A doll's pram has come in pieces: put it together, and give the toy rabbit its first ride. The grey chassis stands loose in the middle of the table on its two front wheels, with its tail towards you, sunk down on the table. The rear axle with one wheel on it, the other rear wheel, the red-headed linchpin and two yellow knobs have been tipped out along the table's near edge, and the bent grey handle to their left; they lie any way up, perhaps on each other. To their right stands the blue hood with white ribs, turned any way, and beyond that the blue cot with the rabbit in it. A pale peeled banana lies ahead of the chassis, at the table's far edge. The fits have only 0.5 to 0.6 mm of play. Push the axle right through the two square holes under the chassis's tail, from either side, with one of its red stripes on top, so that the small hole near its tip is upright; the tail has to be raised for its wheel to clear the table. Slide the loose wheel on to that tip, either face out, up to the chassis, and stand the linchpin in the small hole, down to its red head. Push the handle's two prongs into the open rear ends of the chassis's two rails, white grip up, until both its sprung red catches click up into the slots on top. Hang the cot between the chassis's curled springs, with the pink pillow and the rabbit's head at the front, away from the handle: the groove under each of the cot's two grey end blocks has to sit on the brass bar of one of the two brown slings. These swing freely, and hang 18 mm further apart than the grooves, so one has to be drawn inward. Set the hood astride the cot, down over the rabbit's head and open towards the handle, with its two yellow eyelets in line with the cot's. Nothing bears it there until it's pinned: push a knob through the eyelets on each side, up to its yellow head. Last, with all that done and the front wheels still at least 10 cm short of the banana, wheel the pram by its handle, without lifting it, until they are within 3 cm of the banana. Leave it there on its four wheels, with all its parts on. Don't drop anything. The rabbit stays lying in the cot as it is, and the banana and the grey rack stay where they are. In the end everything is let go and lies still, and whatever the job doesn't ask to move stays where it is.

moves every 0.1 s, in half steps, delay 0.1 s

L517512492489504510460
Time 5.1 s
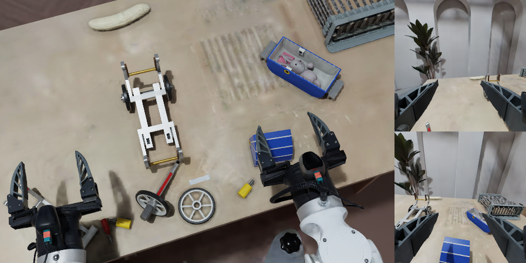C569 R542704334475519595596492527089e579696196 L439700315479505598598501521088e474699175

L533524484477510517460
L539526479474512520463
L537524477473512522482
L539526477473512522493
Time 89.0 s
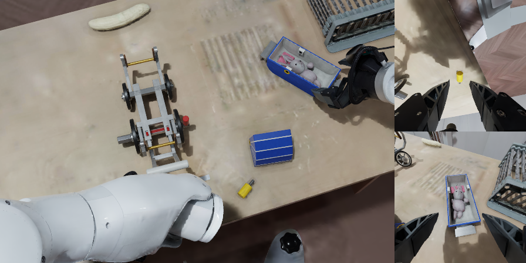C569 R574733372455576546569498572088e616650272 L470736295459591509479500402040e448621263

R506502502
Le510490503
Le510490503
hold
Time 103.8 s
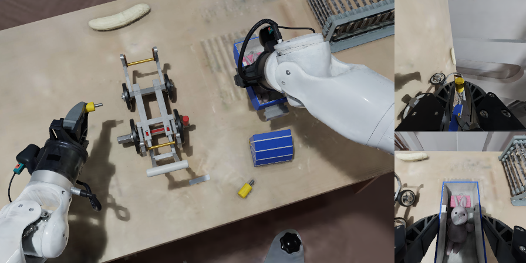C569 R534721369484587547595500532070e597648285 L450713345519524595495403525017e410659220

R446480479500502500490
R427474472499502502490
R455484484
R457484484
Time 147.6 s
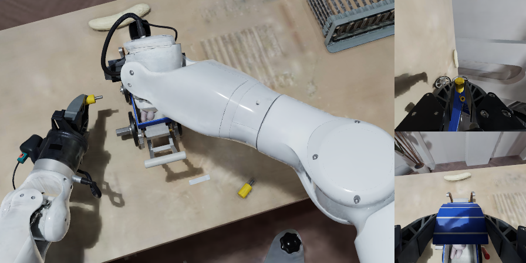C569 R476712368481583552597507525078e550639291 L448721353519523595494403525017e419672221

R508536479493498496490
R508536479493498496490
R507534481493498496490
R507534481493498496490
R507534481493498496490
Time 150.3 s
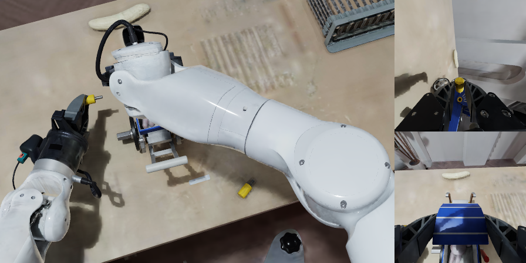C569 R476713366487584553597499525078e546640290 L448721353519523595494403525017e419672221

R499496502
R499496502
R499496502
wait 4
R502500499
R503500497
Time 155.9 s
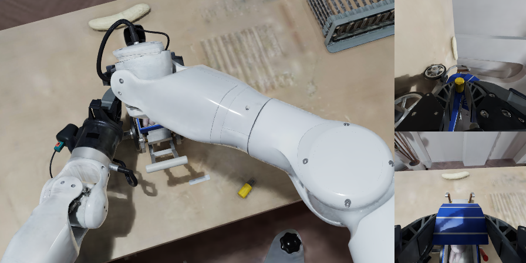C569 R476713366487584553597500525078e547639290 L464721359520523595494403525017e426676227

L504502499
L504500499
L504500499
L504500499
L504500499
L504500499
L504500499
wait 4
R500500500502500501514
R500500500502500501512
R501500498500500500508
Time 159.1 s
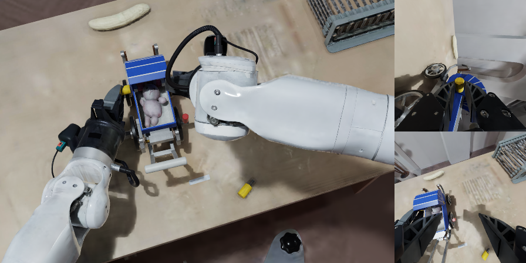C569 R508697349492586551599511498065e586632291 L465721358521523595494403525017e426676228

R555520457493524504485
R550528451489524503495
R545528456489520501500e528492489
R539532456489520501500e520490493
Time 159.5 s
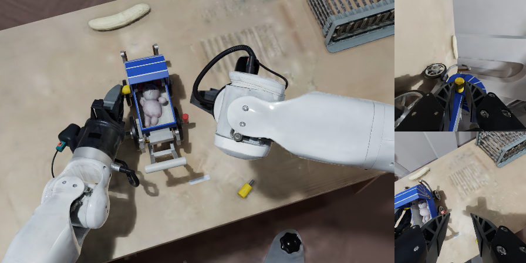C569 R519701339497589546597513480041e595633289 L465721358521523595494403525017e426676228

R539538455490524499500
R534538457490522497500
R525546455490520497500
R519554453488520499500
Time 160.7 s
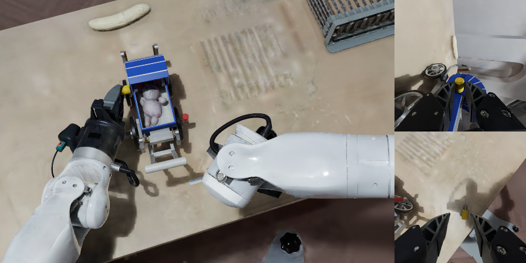C569 R526727316513596526582504443041e592639289 L465721358521523595494403525017e426676228

R501526482494506498500
R500522485497504497500
R499518489499504498500
R501516490498504499500
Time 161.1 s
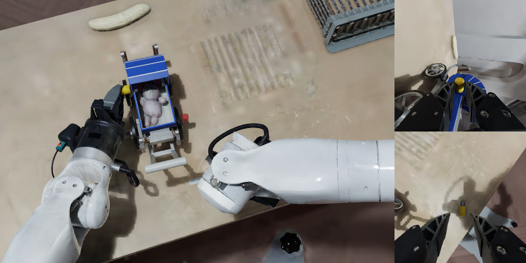C569 R526732313515596523580502440041e590642289 L465721358521523595494403525017e426676228

R503516490
R501516490498504499500
R500514492497504497500
R502510494
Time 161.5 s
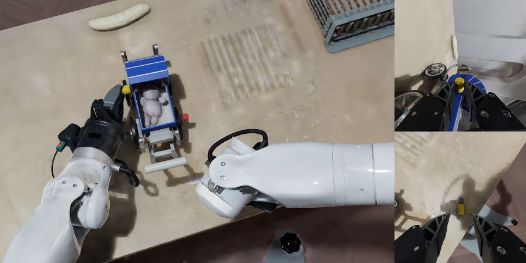C569 R525734311515597521579501438041e589644289 L465721358521523595494403525017e426676228

R502504499
R502502499
R502502499
R502502499
R502502499
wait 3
R505520505500504500500
R508540510
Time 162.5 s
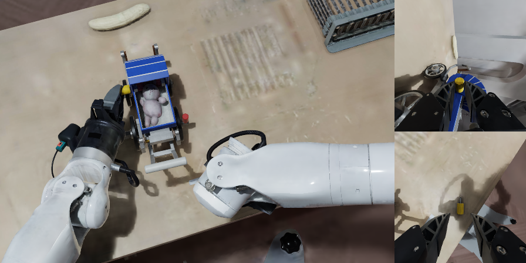C569 R525736311516597520578500437041e588644289 L465721358521523595494403525017e426676228

R510546509
R509540506
R505530505
R503524505
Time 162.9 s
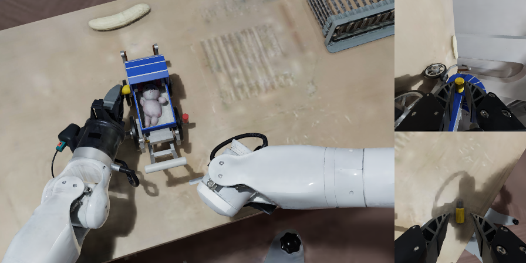C569 R527744312517597520577500436041e588648289 L465721358521523595494403525017e426676228

R501514504502502501466
R501504502500502500466
R499500502500500500480
R499500502500500500491
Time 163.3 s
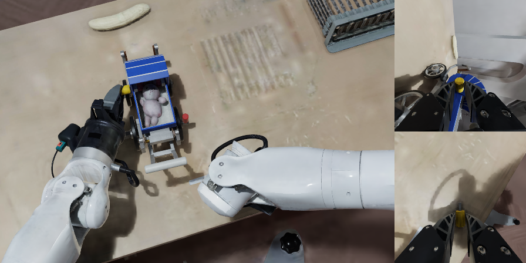C569 R528746313517597520576500436017e587650288 L465721358521523595494403525017e426676228

R499498502502500501491
R499498502502500501491
R499480502
R501460502
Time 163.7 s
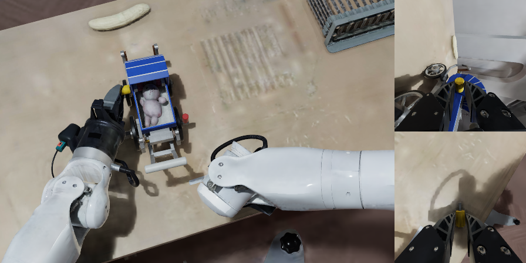C569 R527746312517597520577500436017e588649288 L465721358521523595494403525017e426676228

R499448504
R497446503
R497466503
R499486504
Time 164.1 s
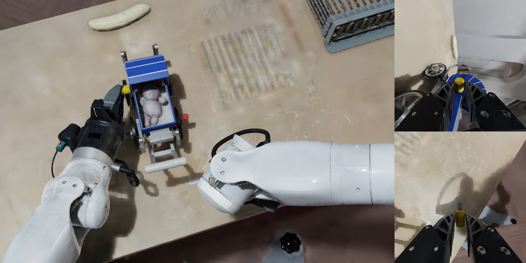C569 R527737313517596520577500436017e589645289 L465721358521523595494403525017e426676228

hold
hold
R499490504504486493490
R496482507508472486490
R490478506510466484490
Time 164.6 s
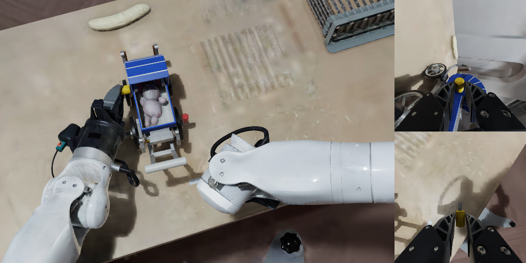C569 R528735313519595523581498441017e588643290 L465721358521523595494403525017e426676228

R492476506512466485490
R494478507512468485490e463452513
R492478506511468482490e459446514
R492476514513466481490
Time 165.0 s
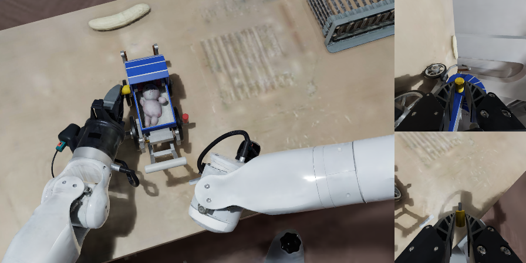C569 R526731314523591535592492461017e582637292 L465721358521523595494403525017e426676228

R491480516513466483490
R491482516510466484490
R491484518511466482490e456452503
R489484520513468483490e450448501
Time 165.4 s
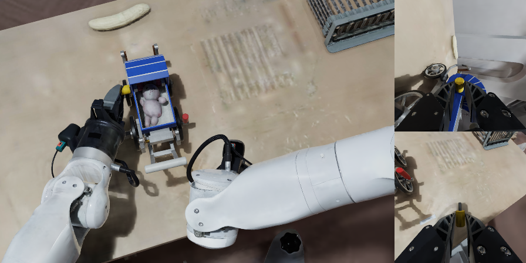C569 R525728317524585548597482484017e575630293 L465721358521523595494403525017e426676228

R489482524513466483490
R489484524511466482490
R489486524511466482490
R487488525512466485490e458464493
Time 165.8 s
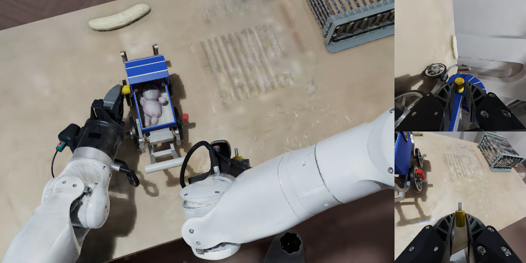C569 R523725322521577560595470505017e567623293 L465721358521523595494403525017e426676228

R487490524512468485490e456464492
R488486528513468481490
R488488530511466482490
R488490530511468482490
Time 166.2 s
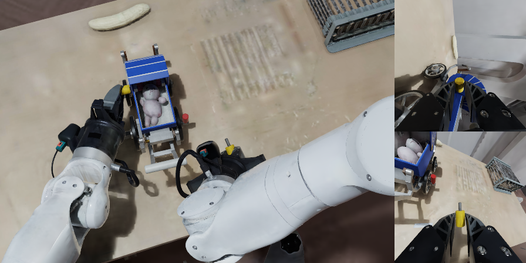C569 R520723327514570570587458525017e560618292 L465721358521523595494403525017e426676228

R488490530511468482490
R485492531511466482490
R489490532513468483490
R487492534513468483490
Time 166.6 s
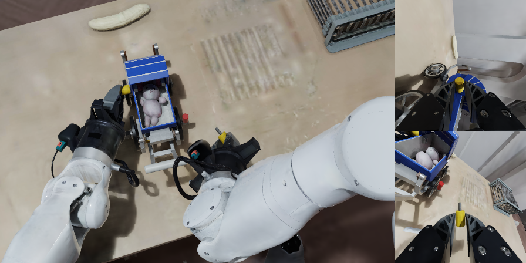C569 R517721334504563578573445541017e556615291 L465721358521523595494403525017e426676228

R486494536511468482490
R486494536511468482490
R486492538511468482490
R487494540511468482490
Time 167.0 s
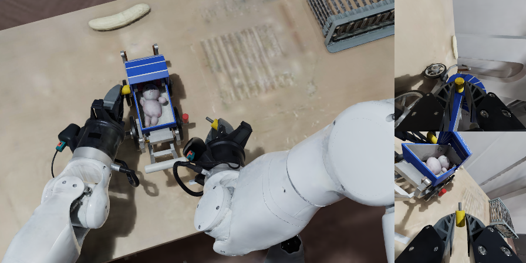C569 R513720340491557582554433552017e553613290 L465721358521523595494403525017e426676228

R487494540512470485490
R487496542513470483490
R484498543511468482490
R483500549511468482490
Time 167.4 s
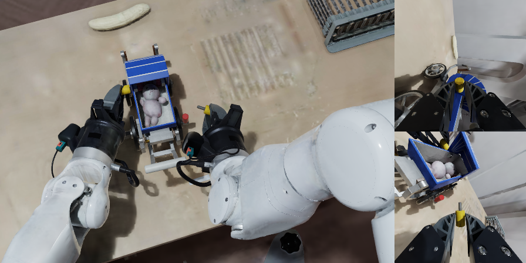C569 R510720349478552583533424556017e550612289 L465721358521523595494403525017e426676228

R484500552513468483490
R484504552513468483490e497516503
R485508550511470482490e499520504
R496506532505484489490
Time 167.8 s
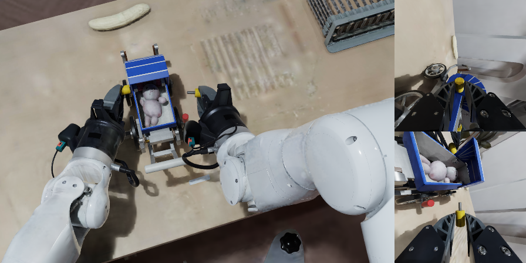C569 R505720359464548580509416554017e547614289 L465721358521523595494403525017e426676228

R493504525505486491490
R483504524506480491490
R486504527506482491490
R491506518504488493490
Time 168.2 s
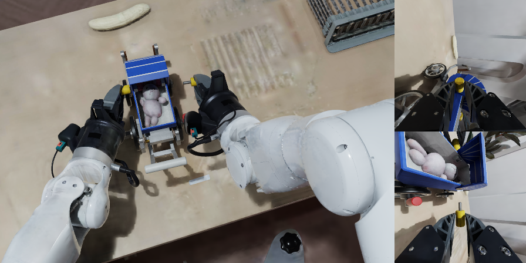C569 R503720365458547577496414551017e546616289 L465721358521523595494403525017e426676228

R488504507503494497490
R484504500
R482504497499496498490
R482502497
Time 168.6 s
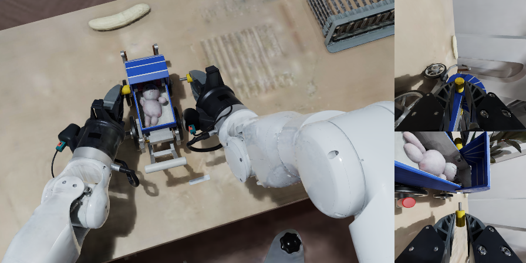C569 R501720367456547576492413549017e545618289 L465721358521523595494403525017e426676228

R484500498501496498490
R482500497
R490502499
R494504498
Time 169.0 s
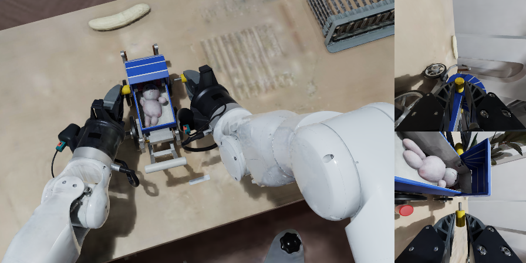C569 R498720367455547576490413549017e544618288 L465721358521523595494403525017e426676228

R499504498
R499504496
R499502498
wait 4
R494502498
R488502499
R488502499
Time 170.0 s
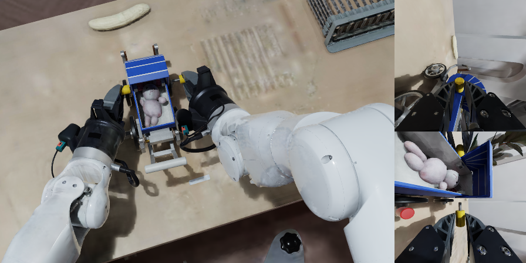C569 R497721367455548575490413549017e544619288 L465721358521523595494403525017e426676228

R492500500
R494500500
R494498500
R494498500
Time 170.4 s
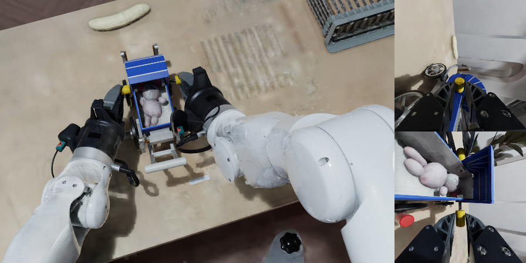C569 R495721366455548575490413549017e543619288 L465721358521523595494403525017e426676228

R492498500
R490498497
R488498497
R490500497
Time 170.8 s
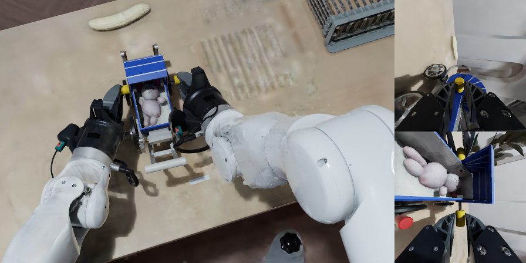C569 R495721367455548576490413549017e542619288 L465721358520523595494403525017e426676228

R492500498
R492498498
R492498498
R492498498
R492498498
R494498498
R494498498
R494498498
R494500498
R494500498
R494498498
R497498497
R497500497
R494500498
R494498498
R502498499
R508500500
R510500503
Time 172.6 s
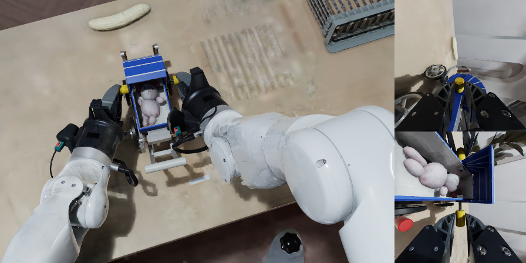C569 R494721366455548575490413549017e542619288 L464721359520523595494403525017e426676228

R510500503
R508500502
R507498504
R507498504
R507498504
R506498502
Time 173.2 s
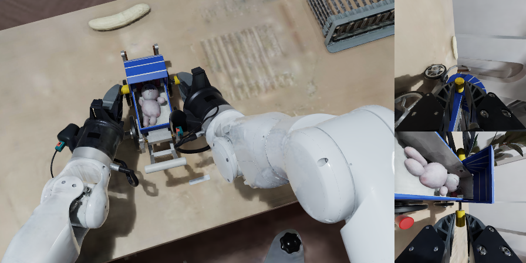C569 R495721366454548575490413549017e543619288 L465721358520523595494403525017e426676228

R504498501
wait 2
R503498503
R503496505
R499496504
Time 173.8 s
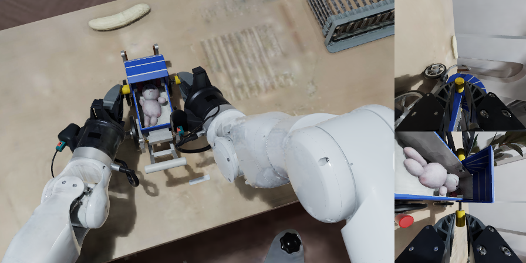C569 R495721367454548575490413549017e543619288 L465721358521523595494403525017e426676228

R496498501
R494500500 L496502501
R492500498 L496502501
R492502498
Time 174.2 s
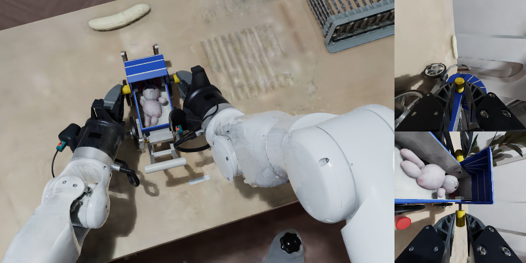C569 R494720367454548575490413549017e543619288 L465721358521523595494403525017e426676228

R492502498
R494502498
R497502497
hold
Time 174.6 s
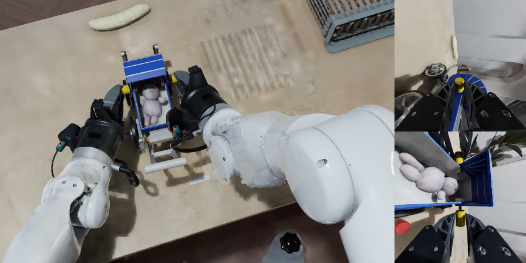C569 R493720367454547575490413549017e542619288 L465721359521523595494403525017e426676228

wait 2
R496500499501502496490
R492500498
R486500496
R485500496
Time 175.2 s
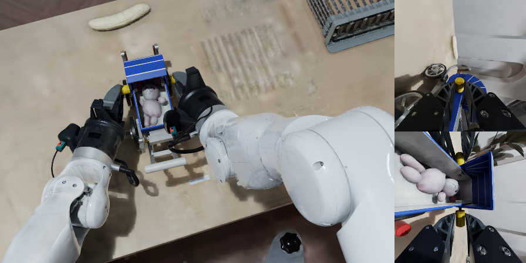C569 R492720366456548576489413548017e541619287 L465721359521523595494403525017e426676228

R490500497
R496500499
hold
hold
